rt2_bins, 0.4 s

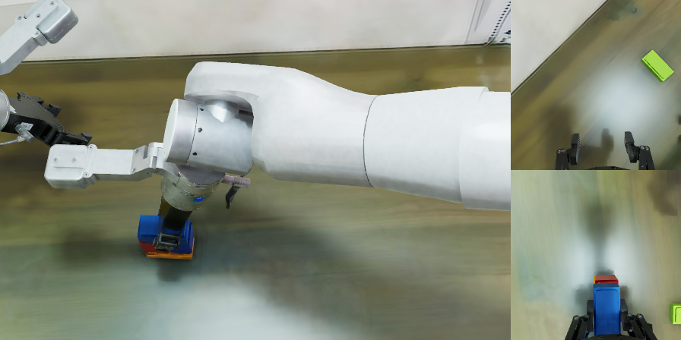R 410 138 78, 3 31 -95, 99 -12 -1, 31. L 550 263 110, 34 -36 -87, -73 -69 0, 57. Camera 112 40 843, 44 -3 -90, -7 -100 0

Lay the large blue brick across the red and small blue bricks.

0 129 128 126 128 128 128 187 128 128 128 128 128 128 42
